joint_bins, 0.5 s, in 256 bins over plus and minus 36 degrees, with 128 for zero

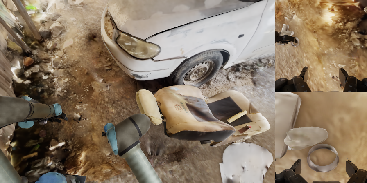R joints 130 -18 88 -176 -92 27, 459 218 -107, 22 15 -96, -25 96 9, 87. L joints 114 -61 119 -144 -114 15, 443 548 153, 10 -40 -91, -15 90 -41, 64. Camera -51 -57 1171, 63 4 -78, 7 -100 0

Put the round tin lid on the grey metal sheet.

128 131 125 128 128 128 255 128 128 128 128 128 128 187
